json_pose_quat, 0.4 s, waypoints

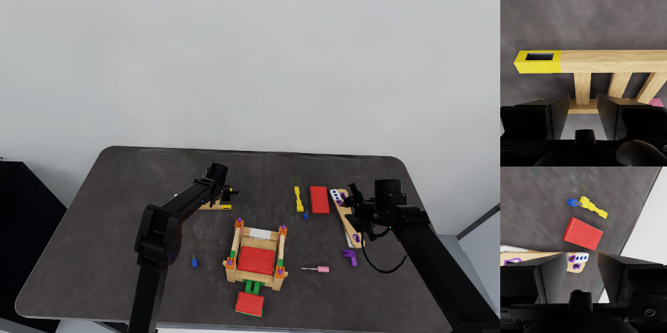R 388 -245 191, 56 28 -78, 68 39 62, 33. L 546 179 14, 51 3 -86, -4 100 1, 31. Camera -55 41 886, 66 1 -75, 4 -100 2
{"right": {"position": [0.388, -0.245, 0.191], "rotation": [0.181, 0.476, 0.815, 0.277], "gripper": 0.033}, "left": {"position": [0.546, 0.179, 0.014], "rotation": [0.264, -0.019, 0.964, 0.011], "gripper": 0.031}}

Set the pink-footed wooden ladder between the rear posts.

{"left": {"position": [0.550, 0.179, 0.014], "rotation": [0.269, -0.016, 0.963, 0.007], "gripper": 0.000}}
